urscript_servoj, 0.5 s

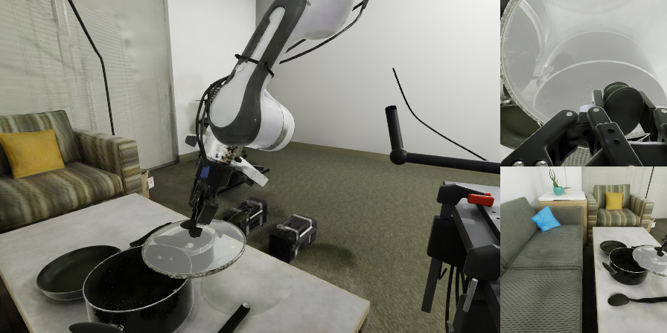R joints -19 65 20 -99 0 175 -60, 666 41 202, 24 24 -94, -72 69 -1, 35. Camera 291 480 516, 45 -85 -29, -88 -47 0
servoj([-0.3240, 1.1261, 0.3426, -1.7353, 0.0008, 3.0579, -1.0502])
rq_move(155)

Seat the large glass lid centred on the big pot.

servoj([-0.1459, 1.2478, 0.2843, -1.4351, 0.0373, 2.9304, -0.9222])
rq_move(255)
